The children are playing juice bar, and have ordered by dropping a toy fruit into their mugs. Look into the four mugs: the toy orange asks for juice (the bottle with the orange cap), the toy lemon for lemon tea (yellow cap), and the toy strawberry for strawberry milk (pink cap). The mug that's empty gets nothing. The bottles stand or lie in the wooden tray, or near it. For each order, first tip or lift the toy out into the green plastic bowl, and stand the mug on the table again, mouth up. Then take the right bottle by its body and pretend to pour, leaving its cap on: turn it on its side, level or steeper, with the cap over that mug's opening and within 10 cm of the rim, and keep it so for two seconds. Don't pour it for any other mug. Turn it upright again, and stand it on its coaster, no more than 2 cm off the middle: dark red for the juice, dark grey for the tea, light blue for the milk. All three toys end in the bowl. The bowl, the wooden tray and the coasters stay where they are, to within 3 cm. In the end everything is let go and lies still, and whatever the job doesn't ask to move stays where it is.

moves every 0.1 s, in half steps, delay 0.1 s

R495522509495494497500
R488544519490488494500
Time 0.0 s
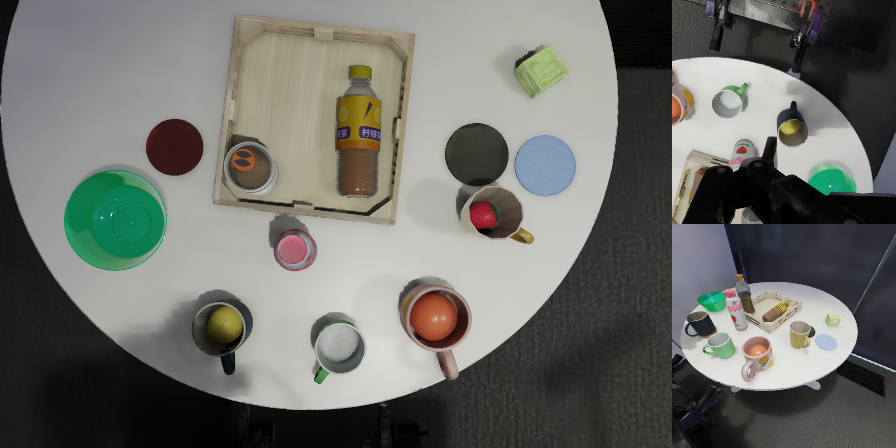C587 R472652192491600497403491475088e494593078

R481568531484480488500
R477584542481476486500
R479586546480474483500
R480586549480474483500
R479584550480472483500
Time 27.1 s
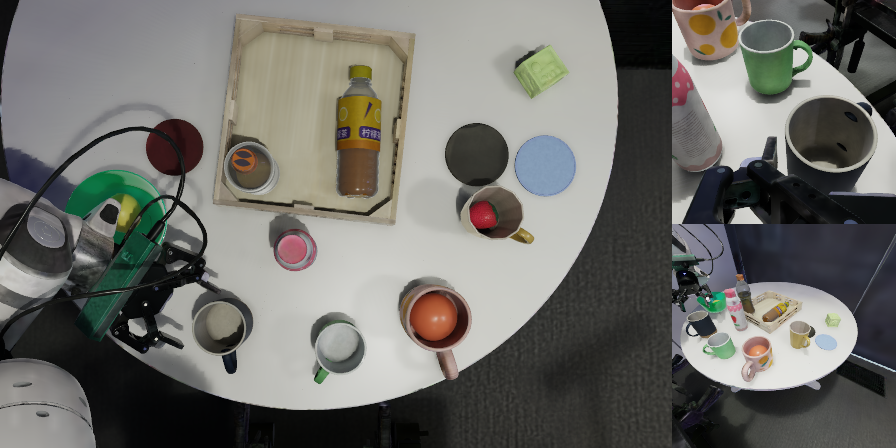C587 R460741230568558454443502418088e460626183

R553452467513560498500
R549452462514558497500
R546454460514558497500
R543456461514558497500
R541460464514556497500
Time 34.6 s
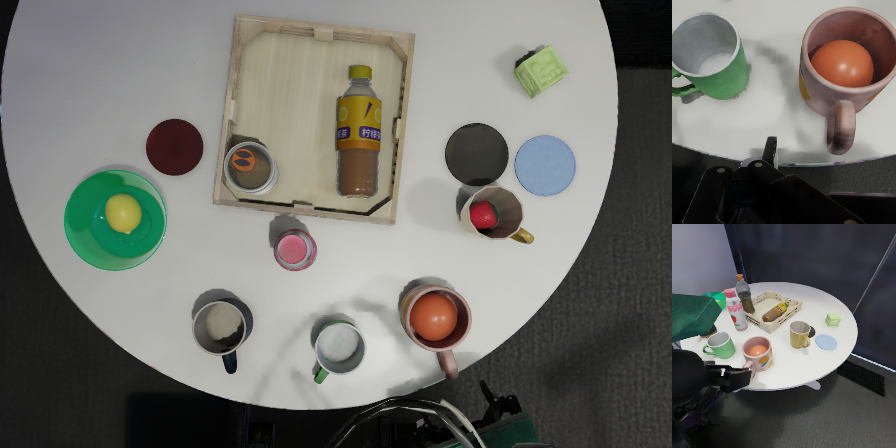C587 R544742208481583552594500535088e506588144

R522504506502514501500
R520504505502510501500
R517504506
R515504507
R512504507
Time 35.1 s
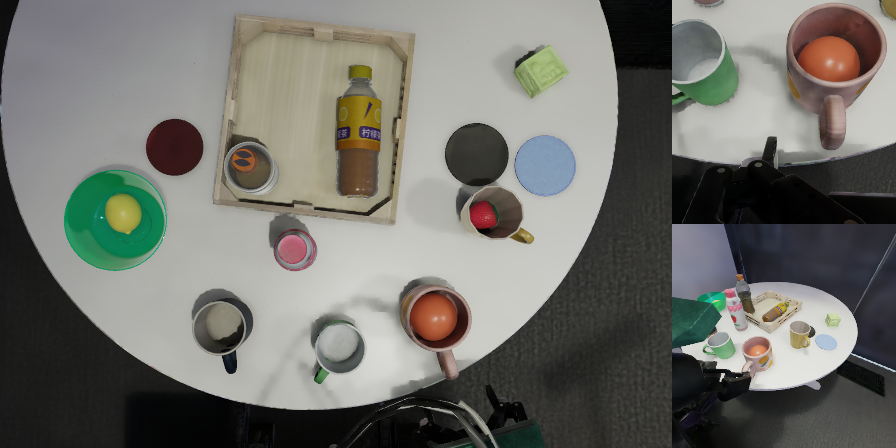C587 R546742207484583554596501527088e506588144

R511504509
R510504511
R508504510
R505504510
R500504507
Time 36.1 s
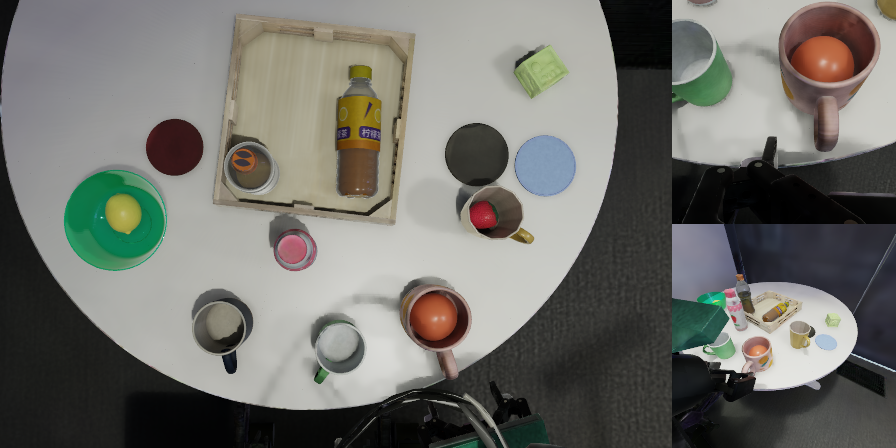C587 R547743208484583554596500527088e507589146

hold
R498516511500500500464
R496532521500500500464
R495554532500500500466
R493570538498500499477
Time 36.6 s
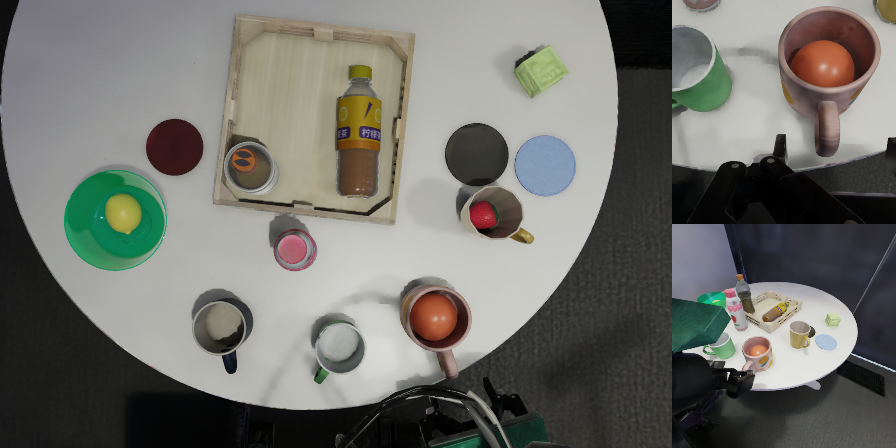C587 R547743210484582555597501526071e507590148

R495578539497498498486
R495580539
R497572536498496496500
R497562531
R499548525
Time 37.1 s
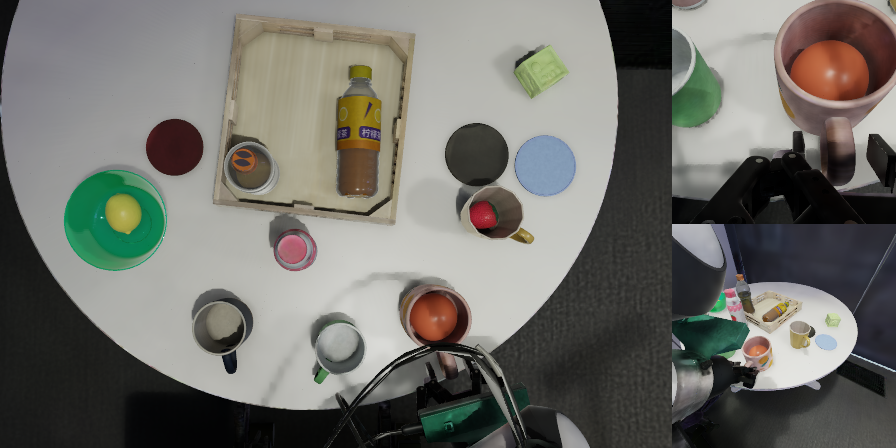C587 R545754217484582556597502526052e509597160

R500536519
R502522513
R500512507
R501506503
hold
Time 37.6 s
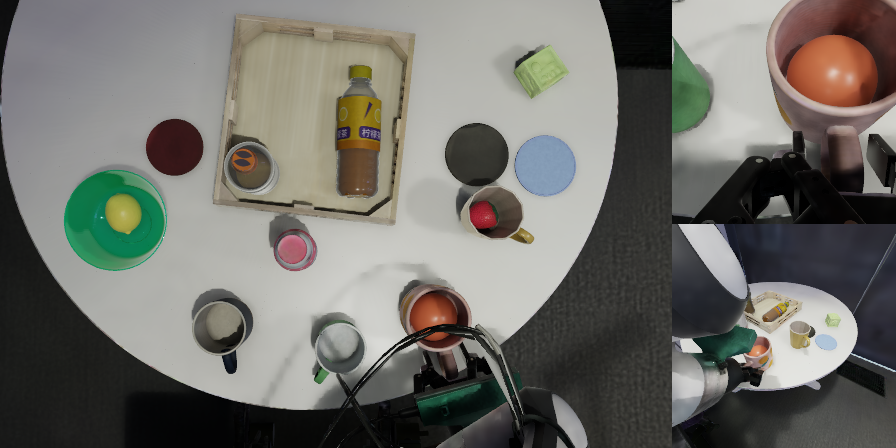C587 R545760219484582555597502526052e510601166

hold
hold
R498502499498498496460
R498502499497500498460
R502502497497500498460
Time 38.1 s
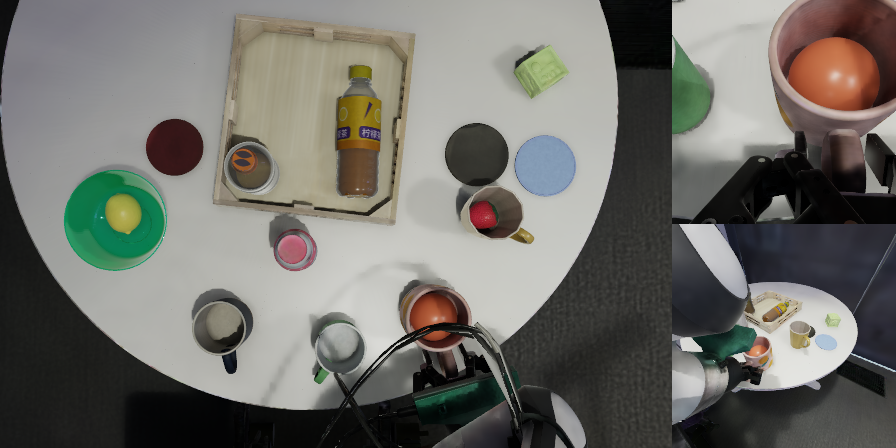C587 R544760220484582555596501527045e510601167

R505502496497500498461
R505500496498502499471
R504500498498502499481
R504500498498502499481
R504500498498502499481
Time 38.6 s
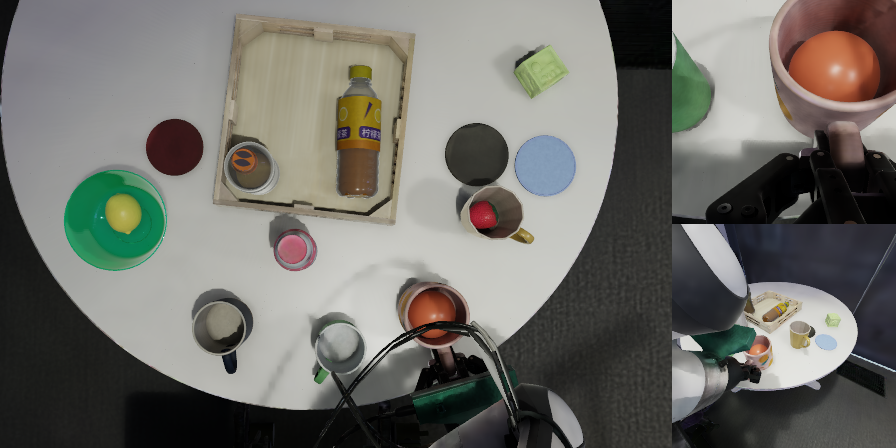C587 R544760220484582555596500527019e510601167

R504500498
R504498498
R504498498
hold
hold
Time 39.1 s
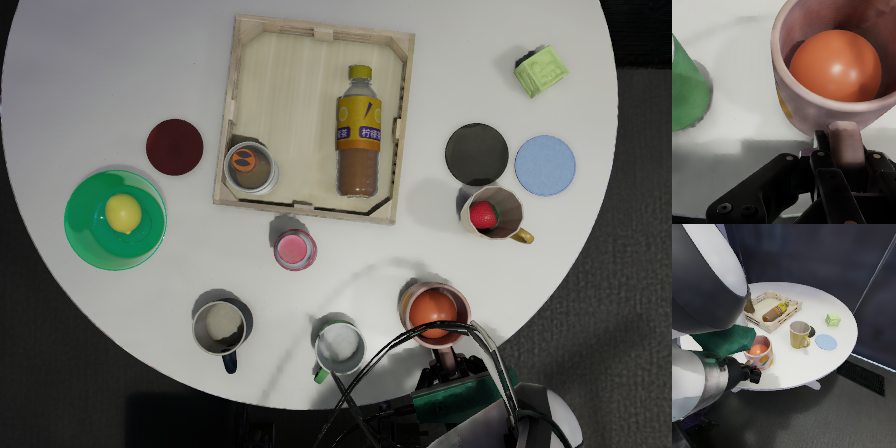C587 R544760220485583554596500527019e509601167

hold
R500484500
R500472500
R499452502
R495432504
R489422507505498503490
R483416508507496504490
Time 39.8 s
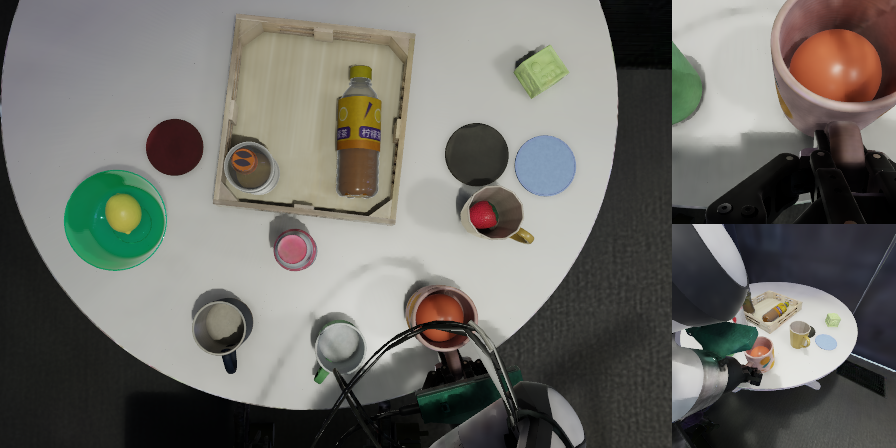C587 R547758218487585552597499525019e509600165

R480424506509496505490
R478436505509496505490
R479450504507498504490
R479462504506498506490
R479468504506496506490
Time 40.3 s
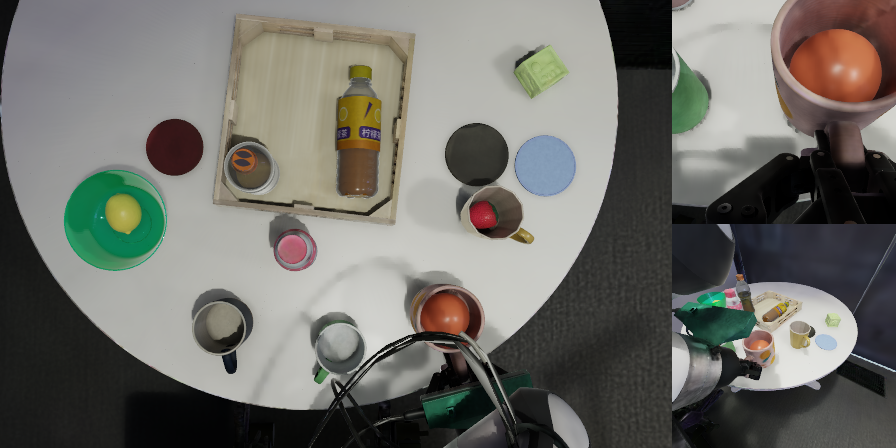C587 R547751219487584553597499525019e507596160

R480470506506496506490
R480472506507496504490
R481470507507496504490
R481472507507496504490
R484476507505498503490
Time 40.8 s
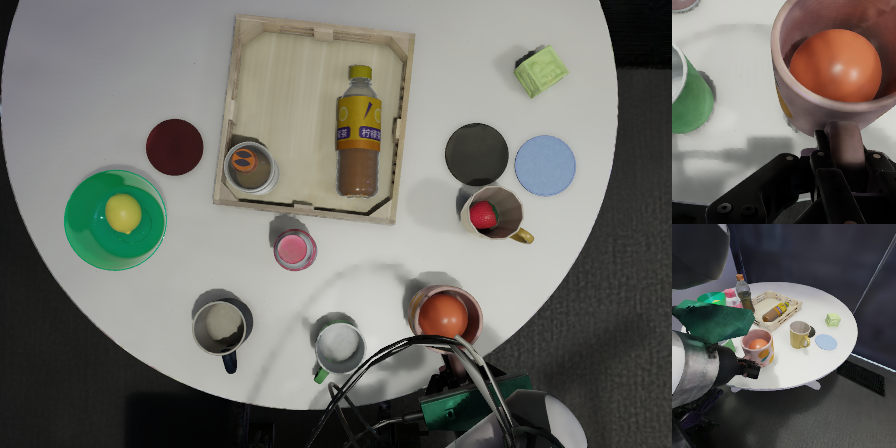C587 R546750219487584553597499526019e507595158

R490484505
R493494503
hold
R502508501
R504508500
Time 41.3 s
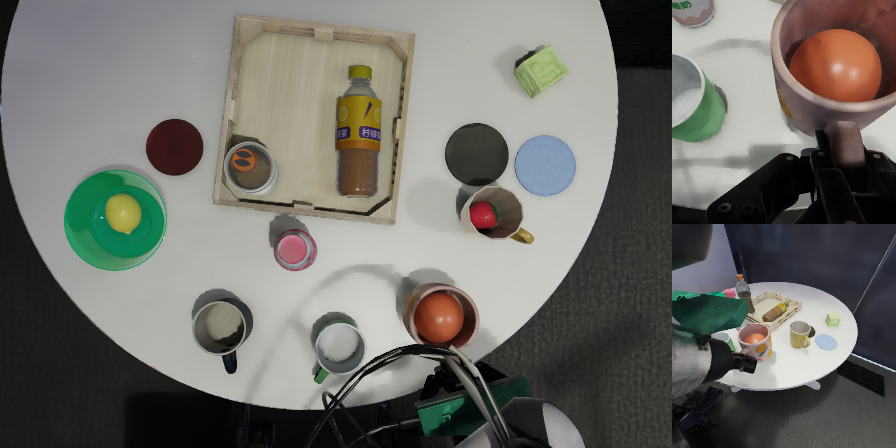C587 R544746220485582555596500526019e506592155

R504508500
R504508500
R486488503497500505490
R467470508495502509490
R435438514491504515490
R410406520490504517490
R391380520488506519490
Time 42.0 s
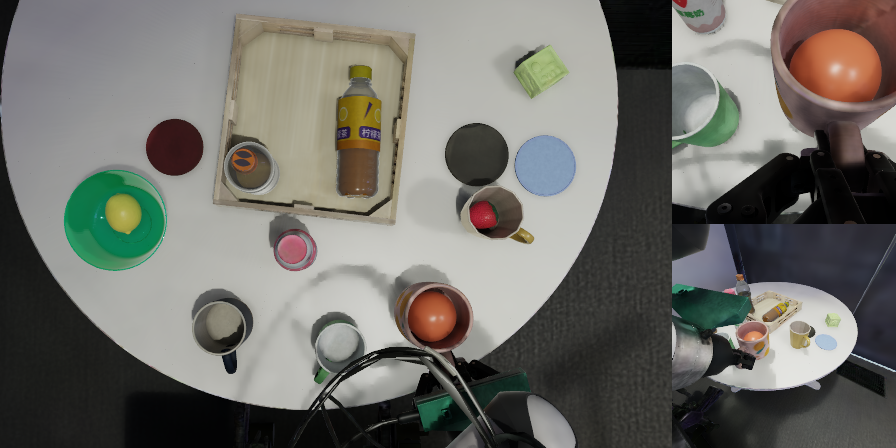C587 R540744220480583551596507526019e504591152

R382362519488506519490
R380356516490508520490
R383356510490510520490
R386360510490510520490
R386364510490510520490
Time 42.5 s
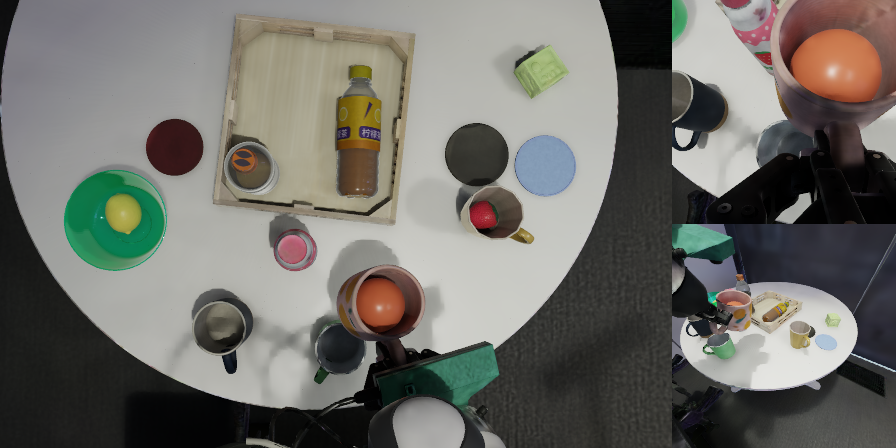C587 R518724225468584543594524522019e497584131

R377374513491510523490
R373384516489510526490
R379416517490510524490
R390446519491508523490
R399470520489508521490
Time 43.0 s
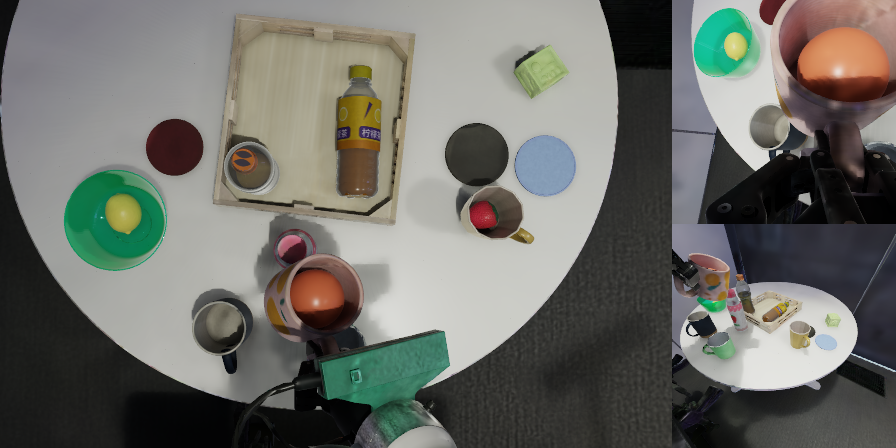C587 R496705228457582537590541515019e492583113

R425484519492506516490
R426494525494508517490
R421502533493508519490
R409510538492508521490
R423512537492506516490
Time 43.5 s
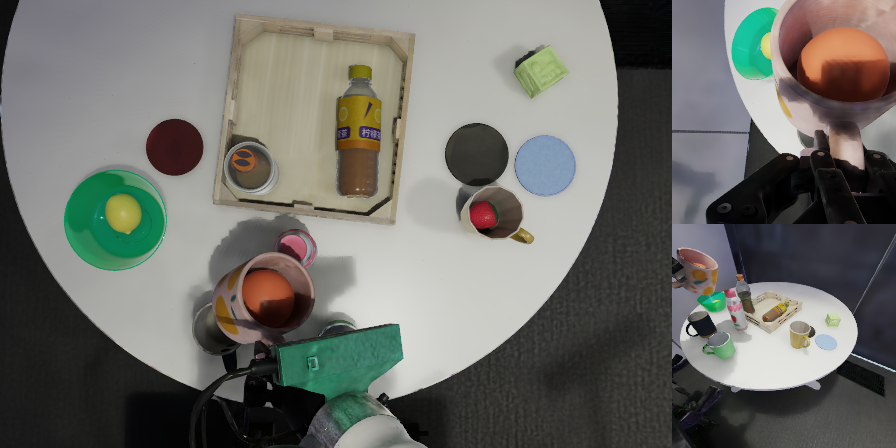C587 R480704227449579533585551509019e491583112

R420516542492506516490
R418518546493506519490
R409520549492506521490
R423518544494506517490
R421520545492504516490
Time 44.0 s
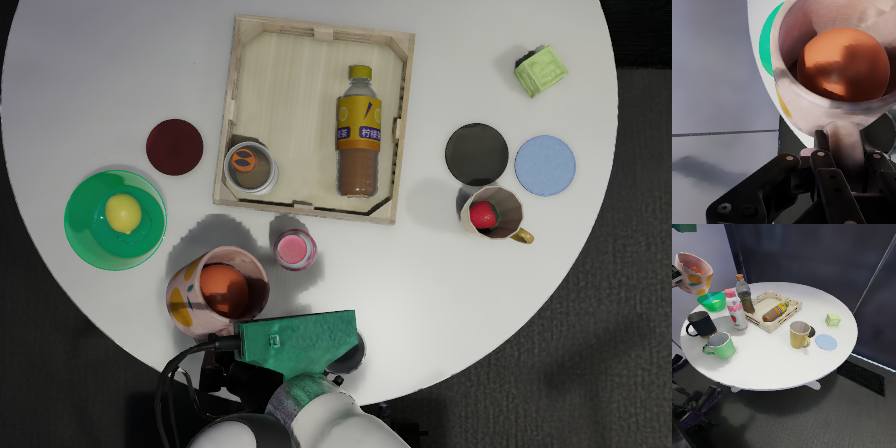C587 R466708229441575530579561503019e491582120

R415520546493506519490
R405522547491506523490
R419518544494506517490
R417522543494506517490
R413522545493506519490
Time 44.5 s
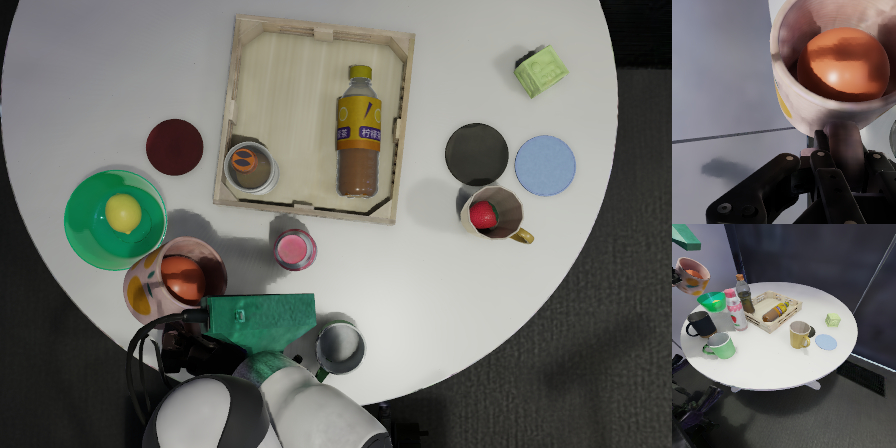C587 R452711232434571526573569497019e489583130

R403524546491506523490
R418520541494504517490
R416524542494504517490
R410526543493506519490
R400528544491506523490
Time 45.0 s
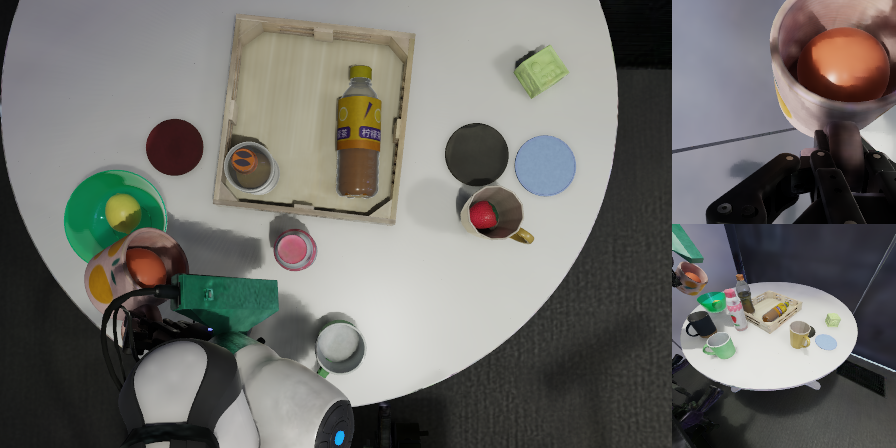C587 R438715235428565524565575491019e486585140

R415524539494506517490
R412528540493506519490
R409528541493506519490
R399530542491506523490
R416526538494506517490
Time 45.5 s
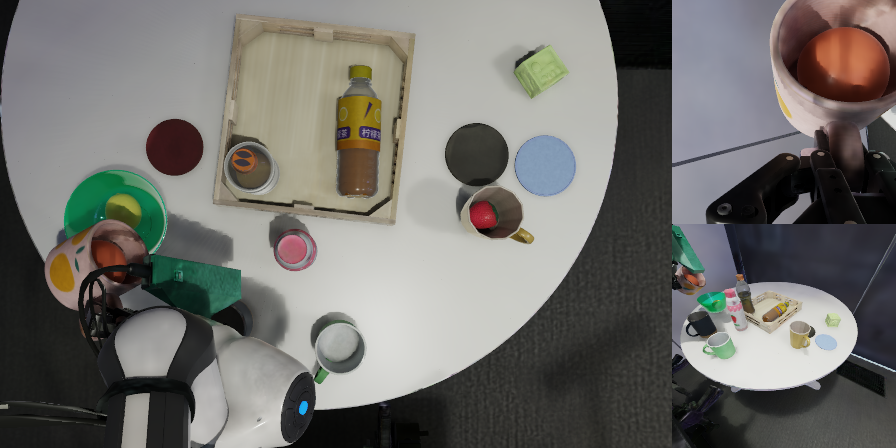C587 R424719238422558522556581484019e483589149

R411530537493506519490
R409534538492506521490
R402536538490506524490
R421532533493506519490
R434534535490508524490
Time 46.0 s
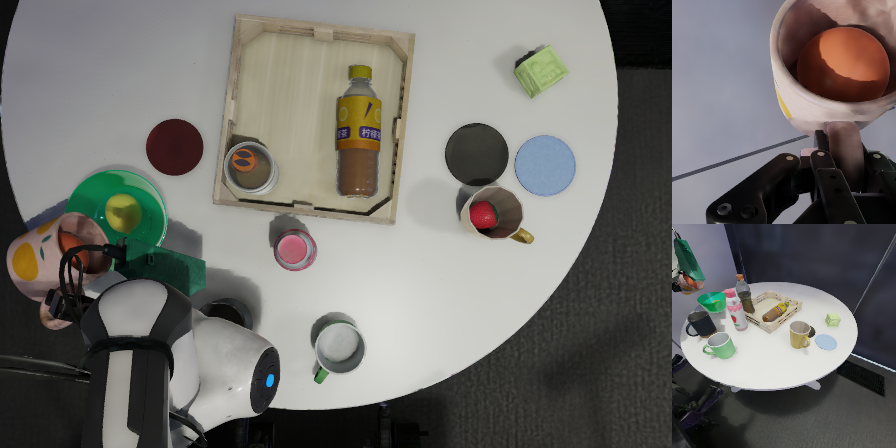C587 R410723241416551520546586478019e480594159

R447534536487510529490
R464524536484510534490
R480520537482512536490
R495510539481512538490
R502502539481514538490
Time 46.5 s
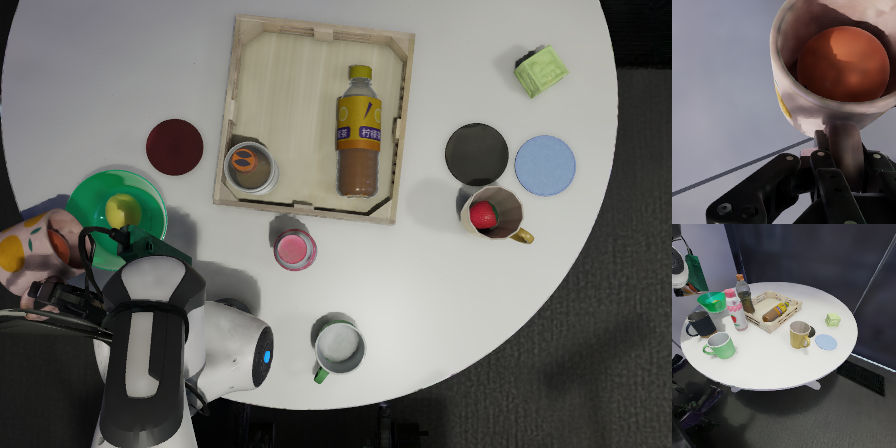C587 R403728243409538518531589468019e479601169

R505496538481514538490
R506492536481512538490
R505492534481512538490
R505494534481512538490
R501498529487510529490
